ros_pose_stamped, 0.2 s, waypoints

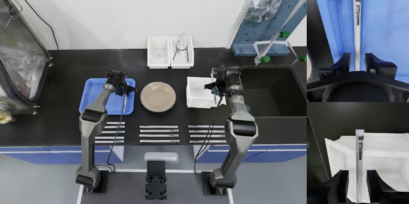R 446 -339 152, 22 -4 -97, 4 100 -4, 28. L 487 190 58, 15 -3 -99, 4 100 -2, 27. Camera -82 -7 970, 49 2 -87, 1 -100 -1
right_pose: {position: {x: 0.4461, y: -0.3391, z: 0.1520}, orientation: {x: 0.018, y: 0.994, z: -0.020, w: 0.110}}
right_gripper: {position: 0.0276}
left_pose: {position: {x: 0.4866, y: 0.1897, z: 0.0575}, orientation: {x: 0.019, y: 0.997, z: -0.014, w: 0.076}}
left_gripper: {position: 0.0268}

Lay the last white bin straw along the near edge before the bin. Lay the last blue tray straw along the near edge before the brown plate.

right_pose: {position: {x: 0.4590, y: -0.3366, z: 0.1705}, orientation: {x: 0.020, y: 0.988, z: -0.008, w: 0.153}}
right_gripper: {position: 0.0285}
left_pose: {position: {x: 0.4899, y: 0.1888, z: 0.0777}, orientation: {x: 0.019, y: 0.995, z: -0.009, w: 0.097}}
left_gripper: {position: 0.0283}
